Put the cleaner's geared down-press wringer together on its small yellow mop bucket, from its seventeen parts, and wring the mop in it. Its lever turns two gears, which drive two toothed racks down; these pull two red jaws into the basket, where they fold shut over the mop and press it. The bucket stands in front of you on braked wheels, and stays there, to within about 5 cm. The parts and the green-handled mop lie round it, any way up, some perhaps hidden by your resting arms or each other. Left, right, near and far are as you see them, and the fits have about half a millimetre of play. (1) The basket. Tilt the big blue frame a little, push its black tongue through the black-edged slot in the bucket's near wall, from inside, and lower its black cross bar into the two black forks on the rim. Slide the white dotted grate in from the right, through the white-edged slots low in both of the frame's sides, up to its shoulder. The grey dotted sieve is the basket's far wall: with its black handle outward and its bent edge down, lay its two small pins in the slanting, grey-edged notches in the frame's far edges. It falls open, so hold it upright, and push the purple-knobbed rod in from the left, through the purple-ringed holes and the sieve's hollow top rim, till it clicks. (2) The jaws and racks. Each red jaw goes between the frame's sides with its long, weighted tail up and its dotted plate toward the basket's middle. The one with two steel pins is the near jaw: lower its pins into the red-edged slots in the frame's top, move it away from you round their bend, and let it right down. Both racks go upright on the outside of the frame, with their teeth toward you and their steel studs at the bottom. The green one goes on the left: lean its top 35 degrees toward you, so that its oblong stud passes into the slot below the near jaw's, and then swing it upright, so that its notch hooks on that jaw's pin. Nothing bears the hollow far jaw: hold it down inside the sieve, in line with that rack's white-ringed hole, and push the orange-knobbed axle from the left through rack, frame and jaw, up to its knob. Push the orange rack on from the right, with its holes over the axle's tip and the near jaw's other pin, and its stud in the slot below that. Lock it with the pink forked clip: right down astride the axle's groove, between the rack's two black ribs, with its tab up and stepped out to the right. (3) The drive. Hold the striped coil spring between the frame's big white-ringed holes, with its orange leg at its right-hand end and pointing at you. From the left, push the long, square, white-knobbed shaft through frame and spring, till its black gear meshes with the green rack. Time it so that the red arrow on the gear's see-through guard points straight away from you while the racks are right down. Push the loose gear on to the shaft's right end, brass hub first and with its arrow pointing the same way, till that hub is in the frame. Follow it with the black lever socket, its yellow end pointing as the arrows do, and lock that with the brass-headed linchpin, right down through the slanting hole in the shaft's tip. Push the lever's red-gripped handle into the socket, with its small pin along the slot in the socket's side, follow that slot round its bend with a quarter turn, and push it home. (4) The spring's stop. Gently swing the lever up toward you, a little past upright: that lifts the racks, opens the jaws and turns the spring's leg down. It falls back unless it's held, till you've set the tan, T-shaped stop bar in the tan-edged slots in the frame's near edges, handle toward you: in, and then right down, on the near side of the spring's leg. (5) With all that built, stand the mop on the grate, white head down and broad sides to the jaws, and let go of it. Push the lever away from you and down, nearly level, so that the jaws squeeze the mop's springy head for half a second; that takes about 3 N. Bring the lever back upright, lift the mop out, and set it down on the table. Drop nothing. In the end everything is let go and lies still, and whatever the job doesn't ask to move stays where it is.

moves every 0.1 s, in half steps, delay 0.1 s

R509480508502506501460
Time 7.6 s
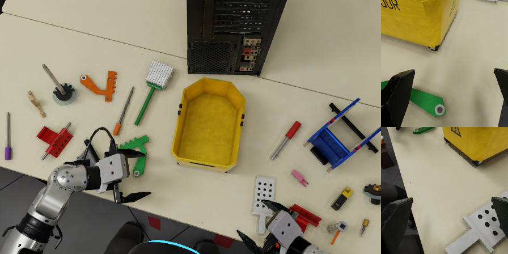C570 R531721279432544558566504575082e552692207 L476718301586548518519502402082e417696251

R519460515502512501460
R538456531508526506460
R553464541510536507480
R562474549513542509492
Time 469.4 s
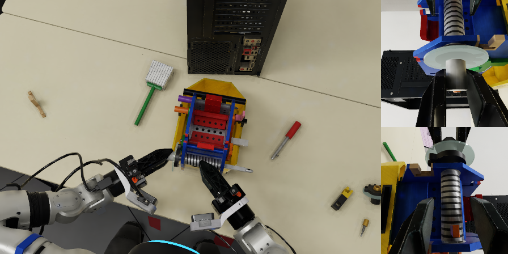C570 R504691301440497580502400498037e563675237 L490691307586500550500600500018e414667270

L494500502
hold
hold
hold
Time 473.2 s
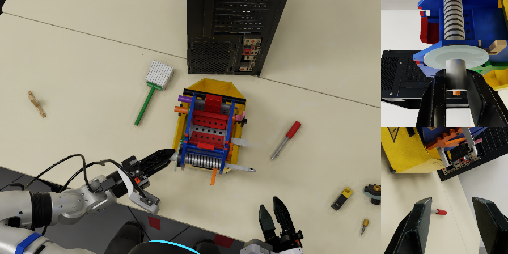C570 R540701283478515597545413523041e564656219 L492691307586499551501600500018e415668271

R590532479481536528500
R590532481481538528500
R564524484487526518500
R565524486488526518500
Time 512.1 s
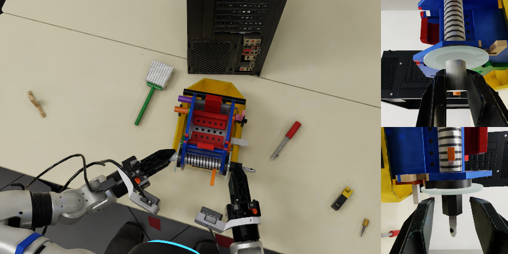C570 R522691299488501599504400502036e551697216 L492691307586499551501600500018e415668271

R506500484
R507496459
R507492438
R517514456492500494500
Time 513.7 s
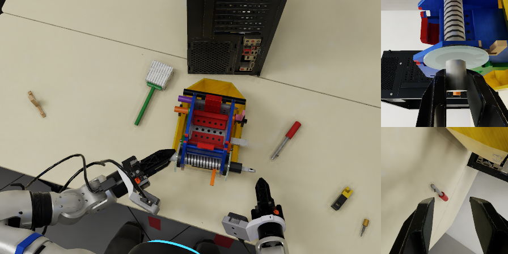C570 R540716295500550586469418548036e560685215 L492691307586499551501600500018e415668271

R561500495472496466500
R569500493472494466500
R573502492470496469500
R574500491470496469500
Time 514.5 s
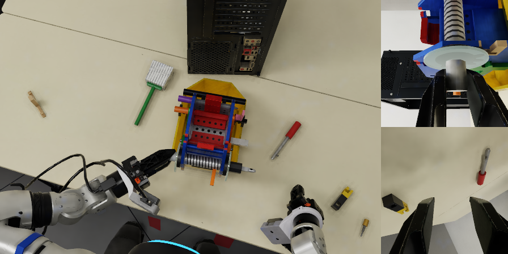C570 R562718291520574564437459566036e565667219 L492691307586499551501600500018e415668271

R587504484468496468500
R561502487479498477500
R561500487481498478500
R560498491483498478500
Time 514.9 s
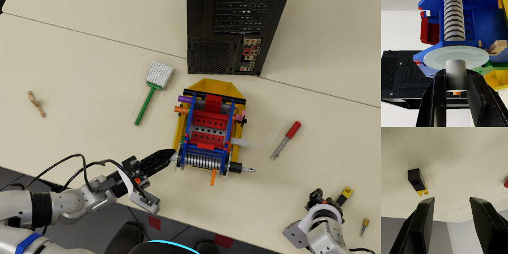C570 R573719289529580553429481568036e565664221 L492691307586499551501600500018e415668271

R564496492485500477500
R546496493489502484500
R535504498493502490500
R526508505498502492500
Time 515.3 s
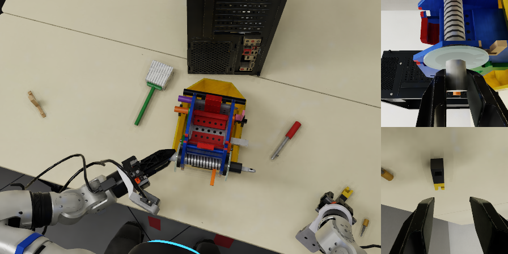C570 R580720287536581547426494567036e565665223 L492691307586499551501600500018e415668271

R526508505498502494500
R524504506500504494500
R524502506500504494500
R523504506500504494500
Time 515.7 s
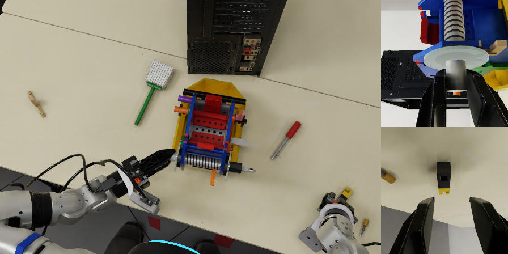C570 R582723287537581545425497566036e565667224 L492691307586499551501600500018e415668271

R524502506500502494500
R521500507
R518494505
R514492504
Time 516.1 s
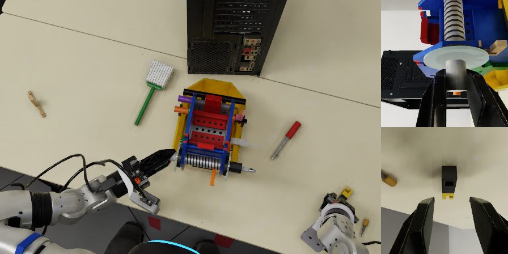C570 R584726287539581544425500566036e565669225 L492691307586499551501600500018e415668271

R512488505
R512488505
R512488505504504499500
R512488505504506499500
R510488506
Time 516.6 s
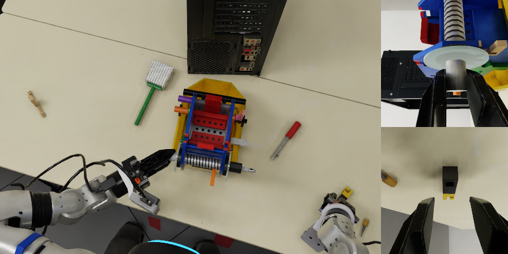C570 R584726287539581544425500566036e565669225 L492691307586499551501600500018e415668271

R508490506
R503494503
hold
hold
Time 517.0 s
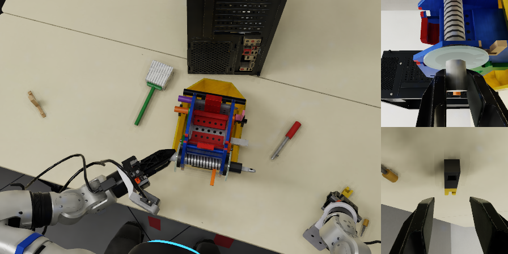C570 R585725288540580544426499567036e565669225 L492691307586499551501600500018e415668271

hold
hold
R509512508
R514522513499500498500
R516530512
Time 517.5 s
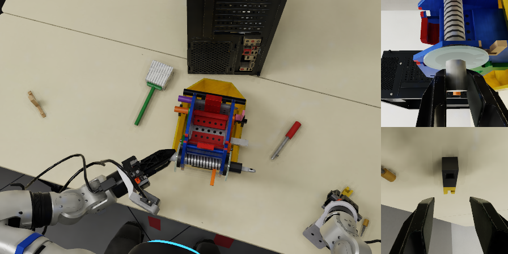C570 R586725289540580545427498568036e565670226 L492691307586499551501600500018e415668271

R511528503496498495500
R509522502
R507520504
R506520507
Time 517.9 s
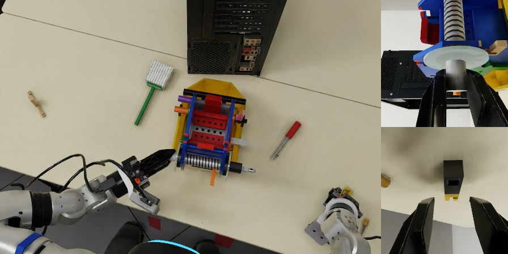C570 R588728291541579545427499568036e565673228 L492691307586499551501600500018e415668271

R506520507
R503516503
R503516503
R503518503
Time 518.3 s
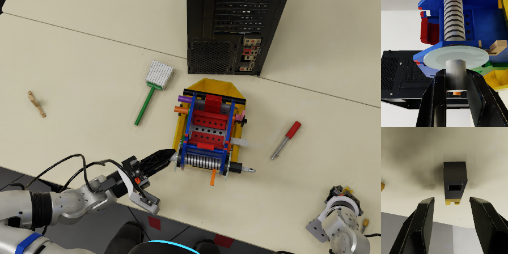C570 R589730292542579545427499569036e564675230 L492691307586499551501600500018e415668271

R501516502
R499510498
R498506499498496501464
R496506499498496501464
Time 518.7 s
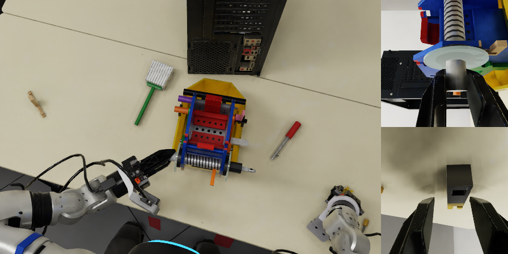C570 R590732293542579545427499569029e564676230 L492691307586499551501600500018e415668271

R496506499498498499479
R498506499498498499485
R498506499498498499485
R496506499498498501485
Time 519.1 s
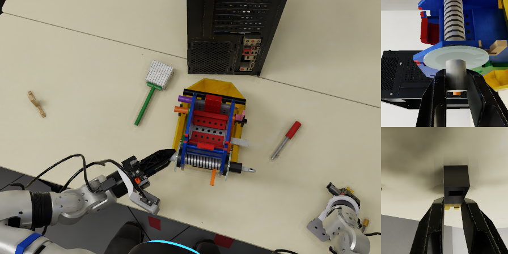C570 R590732293541579545427499568015e564676231 L492691307586499551501600500018e415668271

R496506499
R496506499
R498504499
R497504497
R495504497
R498504499
R499504496
R499504496
R498504499
R499504498
R499504498
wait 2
R498476499
R498448499
R481436505506496513490
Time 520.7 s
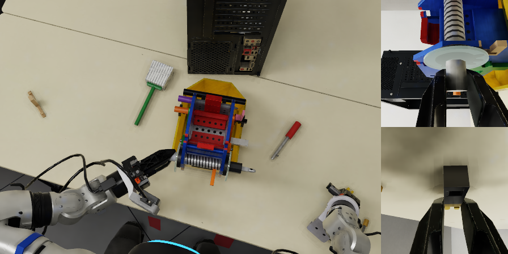C570 R590731292541580544426501567015e564675230 L492691307586499551501600500018e415668271

R471428521517494522490
R456442529522490533490
R450458529521490538490
R449466527524490539490
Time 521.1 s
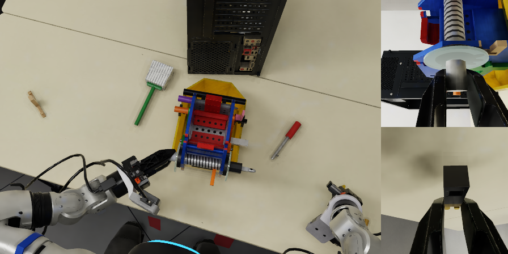C570 R583724293526583549423487563015e565670228 L492691307586499551501600500018e415668271

R453466526523490537490
R458462527523490537490
R458458527523490537490
R459456524525492537490
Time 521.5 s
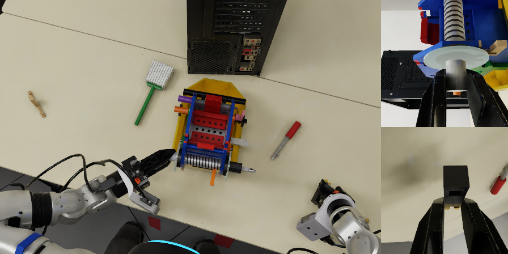C570 R573722296501582558425463554015e565669227 L492691307586499551501600500018e415668271

R458454527525492539490
R460452526525492539490
R461452524525492539490
R459448524525492539490
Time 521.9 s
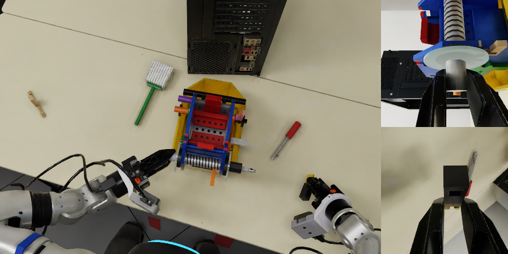C570 R564717298479573565433440544015e565669227 L492691307586499551501600500018e415668271

R459448524525494539490
R460446522525494539490
R462442521528494540490
R466442520525494539490
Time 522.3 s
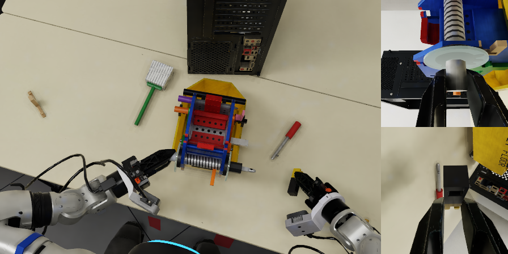C570 R556712300459557571448422533015e565671228 L492691307586499551501600500018e415668271

R468440519525494539490
R471438516527494538490
R471434516528494540490
R473432516528494540490
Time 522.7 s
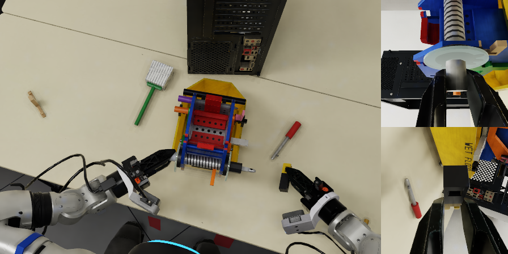C570 R549706301444537574467408521015e565674229 L492691307586499551501600500018e415668271

R475434513528494540490
R475432513528496540490
R473432514527496538490
R477444513522498527490
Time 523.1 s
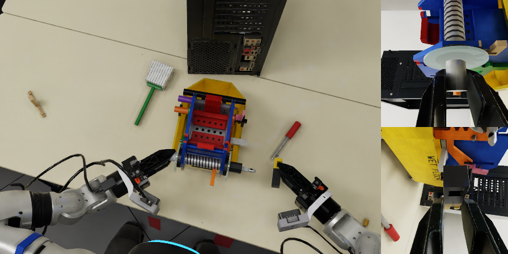C570 R543698302434513574489401508015e564677230 L492691307586499551501600500018e415668271

R482460511515500515490
R487468512510502507490
R489472512510504506490
R489474512510504506490
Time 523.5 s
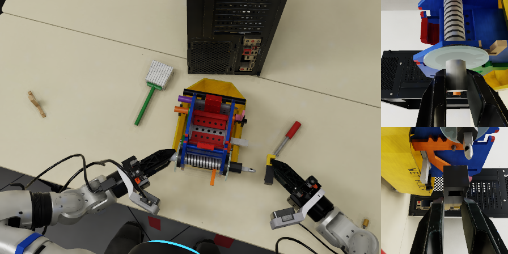C570 R539695303432504573498400504015e563679230 L492691307586499551501600500018e415668271

R489474512509502504490
R493472512509502504490
R498476509507502504490
R503476510507504502490
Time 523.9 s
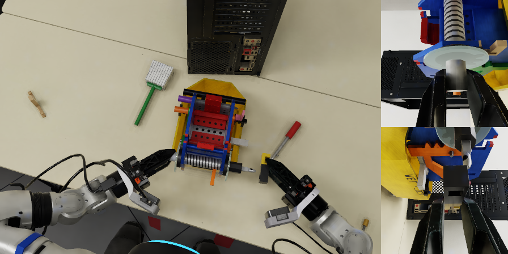C570 R537694303432502573500400502015e563680230 L492691307586499551501600500018e415668271

R505478509507504502490
R504478507507504502490
R506478507507504502490
R504482505
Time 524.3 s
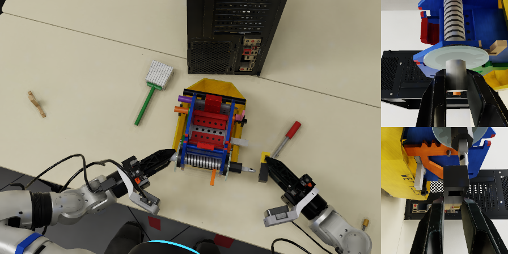C570 R537693304432500574501400501015e563680230 L492691307586499551501600500018e415668271

R503490503
R502494501
hold
hold
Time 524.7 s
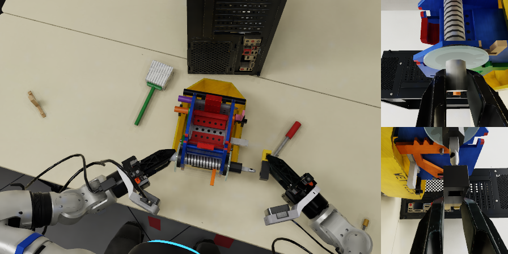C570 R537691304433499574501400499015e563680230 L492691307586499551501600500018e415668271

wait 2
R495500504
R490498507
R491498505
R492498502
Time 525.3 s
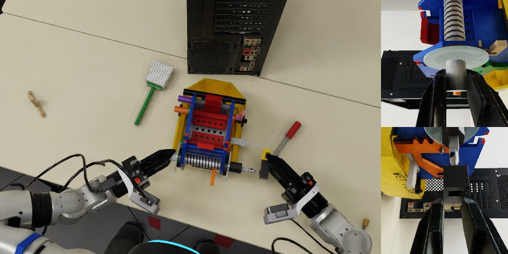C570 R537691305434499575500400499015e563680230 L492691307586499551501600500018e415668271

R492500502
R490502503
R490502501
R488502501
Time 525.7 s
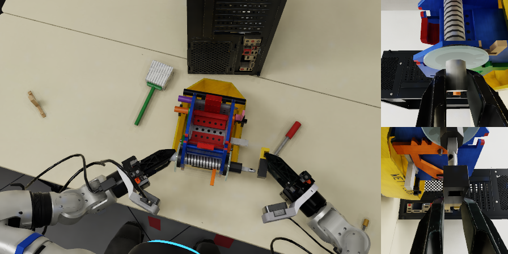C570 R536691305434499575500400499015e563680230 L492691307586499551501600500018e415668271

R488502501
R488502501
R490502501
R490502501
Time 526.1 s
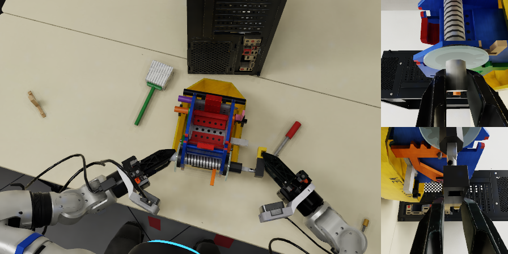C570 R534691305433499575500400499015e563680229 L492691307586499551501600500018e415668271

R492502500
R494502500
R494502500
R496502499
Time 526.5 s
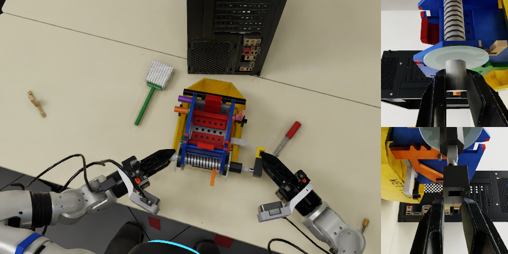C570 R534691306434499575500400499015e563680229 L492691307586499551501600500018e415668271

R496502499
R496502499
hold
hold
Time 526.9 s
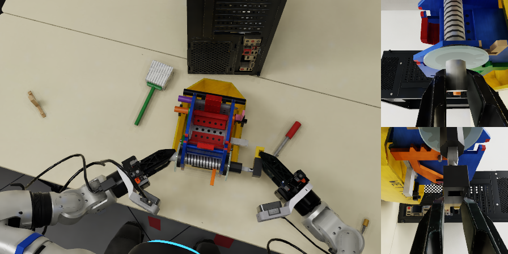C570 R533691306433499575501400499015e563681229 L492691307586499551501600500018e415668271

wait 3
R498500501
hold
hold
R496500501
R492500500
